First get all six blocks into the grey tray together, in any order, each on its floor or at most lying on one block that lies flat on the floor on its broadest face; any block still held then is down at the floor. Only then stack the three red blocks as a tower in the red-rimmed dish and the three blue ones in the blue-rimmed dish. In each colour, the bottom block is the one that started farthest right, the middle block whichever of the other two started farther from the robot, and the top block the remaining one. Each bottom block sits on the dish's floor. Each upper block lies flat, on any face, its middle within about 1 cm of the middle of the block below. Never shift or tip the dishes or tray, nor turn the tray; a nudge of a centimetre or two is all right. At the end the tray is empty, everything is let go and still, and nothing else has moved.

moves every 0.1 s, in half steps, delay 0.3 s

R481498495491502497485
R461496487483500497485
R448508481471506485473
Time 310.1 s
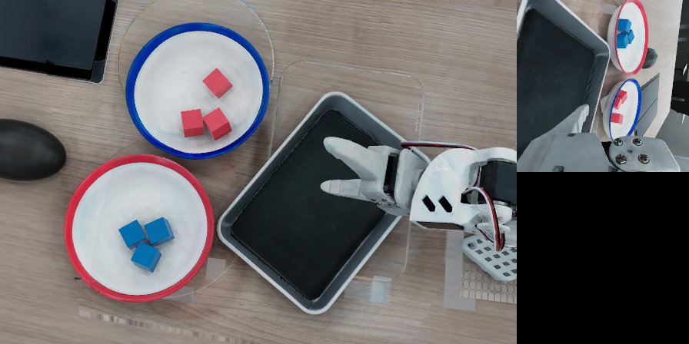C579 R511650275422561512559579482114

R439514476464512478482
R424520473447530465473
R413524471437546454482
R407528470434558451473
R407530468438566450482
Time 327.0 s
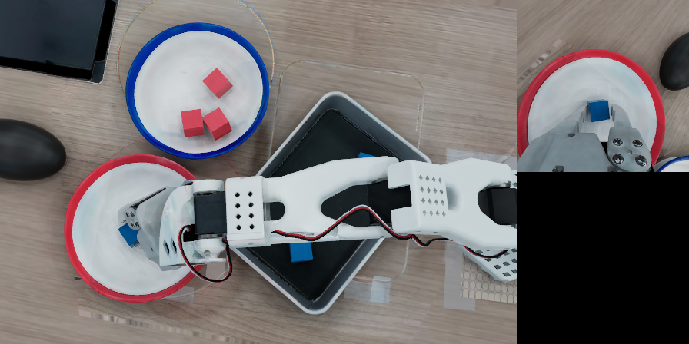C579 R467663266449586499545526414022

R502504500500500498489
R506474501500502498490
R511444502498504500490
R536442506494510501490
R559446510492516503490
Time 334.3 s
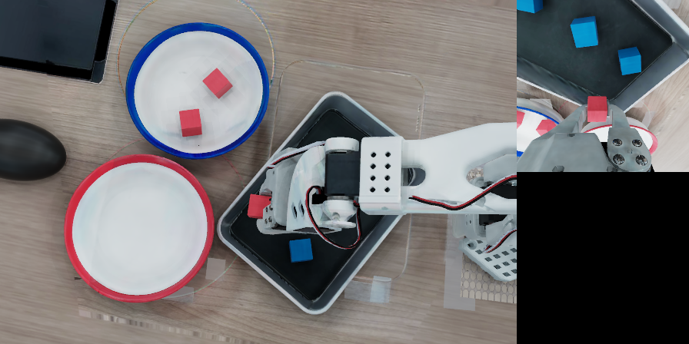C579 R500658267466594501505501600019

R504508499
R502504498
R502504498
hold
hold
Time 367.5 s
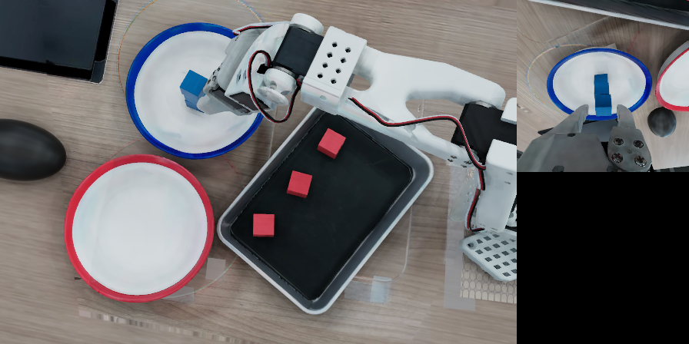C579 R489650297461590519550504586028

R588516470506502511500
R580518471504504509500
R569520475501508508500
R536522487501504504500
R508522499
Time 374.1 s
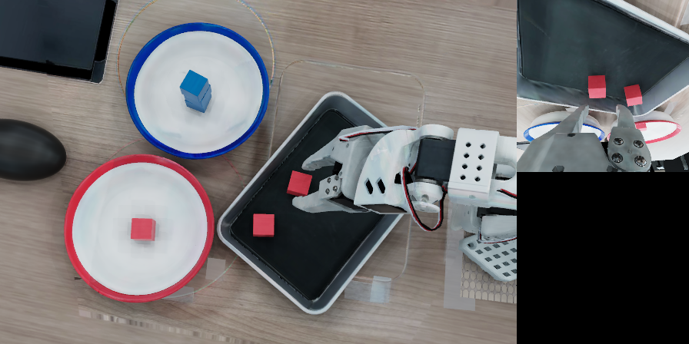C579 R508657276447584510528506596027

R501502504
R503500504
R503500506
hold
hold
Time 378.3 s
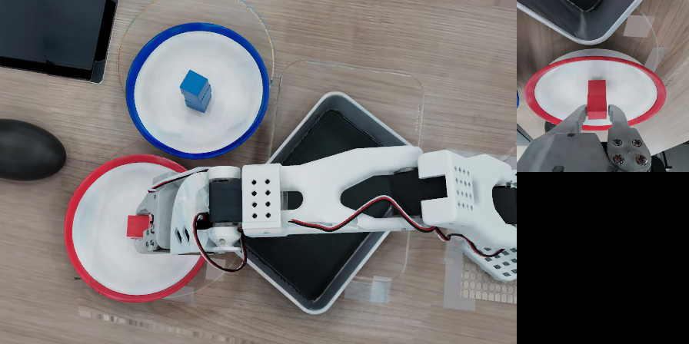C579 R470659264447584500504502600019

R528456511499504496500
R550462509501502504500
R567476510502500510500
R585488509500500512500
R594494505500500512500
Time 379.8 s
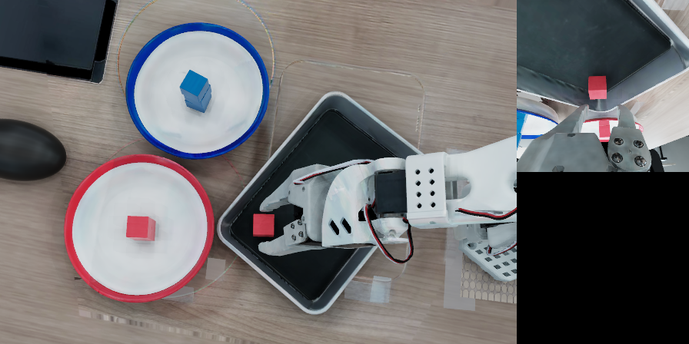C579 R499658265442582500504504600028

hold
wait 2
R500512502
R500526500502500500500
R504534499
R504532501
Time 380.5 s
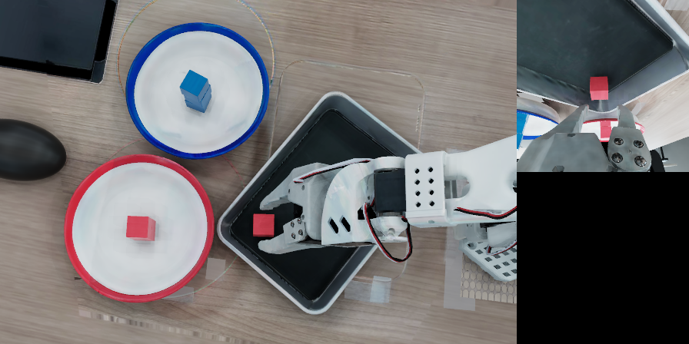C579 R499658266442581500505503600028

R503518493502496498494
R505510483500492498494
R501504486500494500483
R503504491500496498486
R503502495500498498490
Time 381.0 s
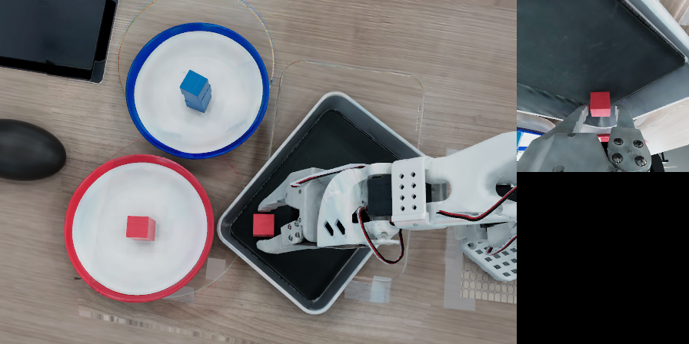C579 R499664266442581500504502600025

R503502495500498498491
R503502495500498498491
R495472495498498502490
R487442496
R461434497
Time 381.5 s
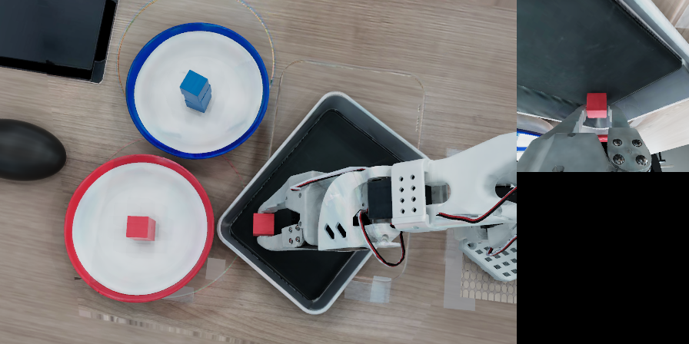C579 R499664265442581500503502600019

R435436498501500504490
R422454498501498496490
R418470497501498494490
R422484494
R428492493501498496490
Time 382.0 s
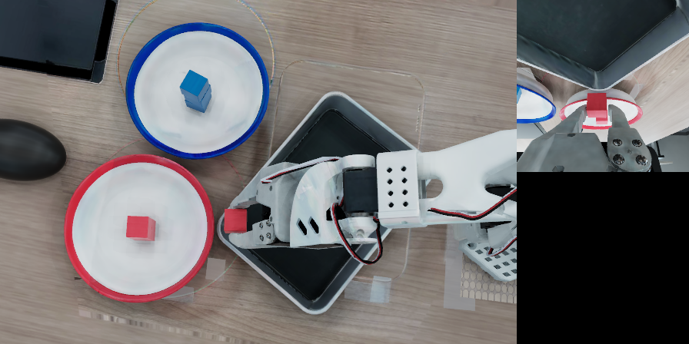C579 R490652265442582499502502600019

R440500493
R446506493502498498490
R473524497
R496540499501500496490
R504526499
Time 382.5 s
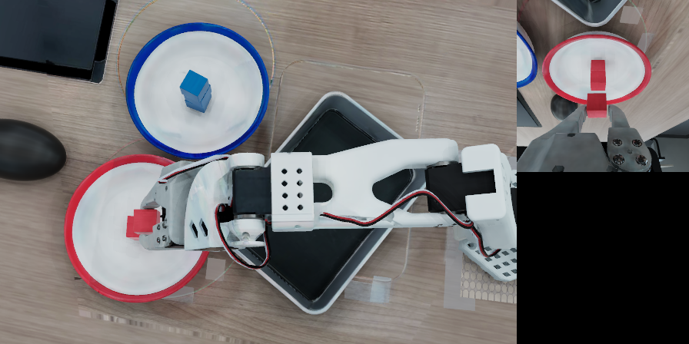C579 R472647264443582500501501600019

R500506500
hold
hold
hold
hold
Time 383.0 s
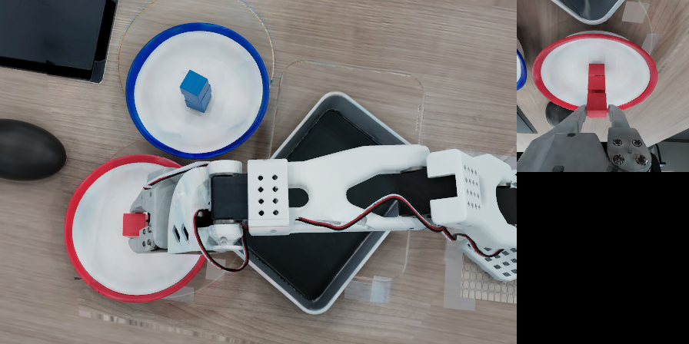C579 R470652264445584500501501600019

R498498500499502506490
R496496501498504513490
R500498500497502507505
R500496500
R498488511498504502514
R498482521499508504509
R513466516500506502507
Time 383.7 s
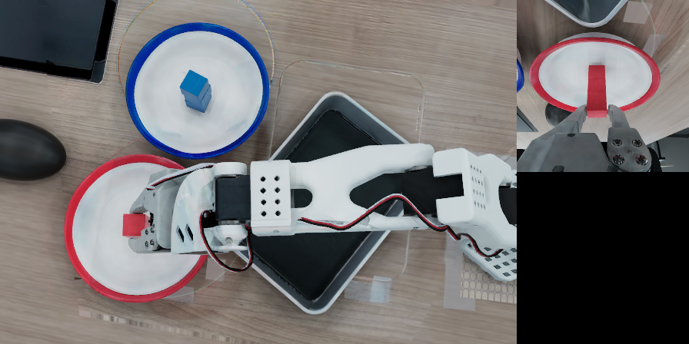C579 R469654264443582500501501600019

R531454513500504498500
R553462503499500504514
R572478493498498511514
R576486494498498511513
R571490497498500511506
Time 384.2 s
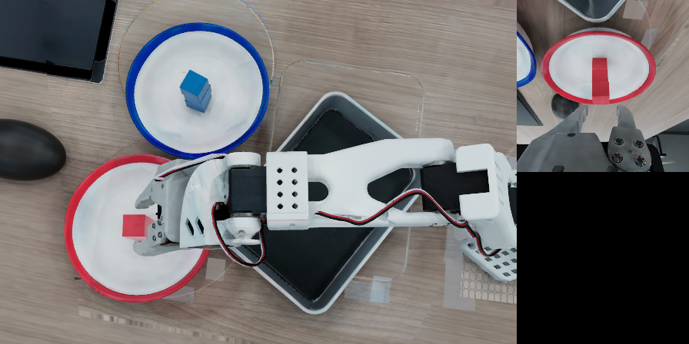C579 R473648265442582500502501600030

R540494499497500507500
R512492498
R500494500
R498492500
R498494500
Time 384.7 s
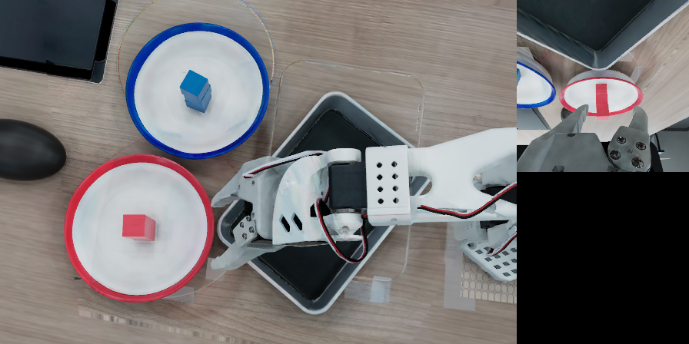C579 R488648265440580499503503600045

R500494498
R500496498
hold
hold
hold
hold
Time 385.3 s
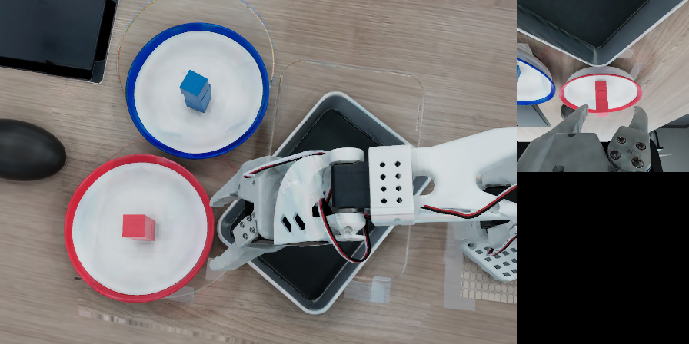C579 R488647265439579499503503600045

hold
hold
hold
hold
hold
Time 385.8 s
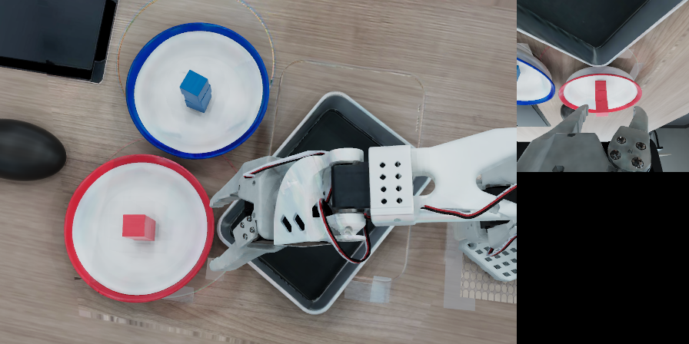C579 R488647265439579499503503600045

hold
hold
hold
hold
hold
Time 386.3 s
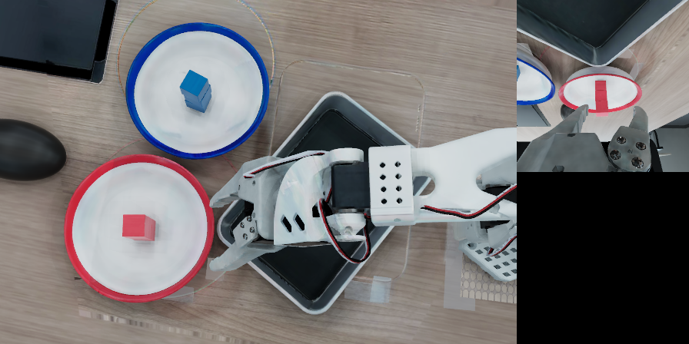C579 R488647265439579499503503600045

done
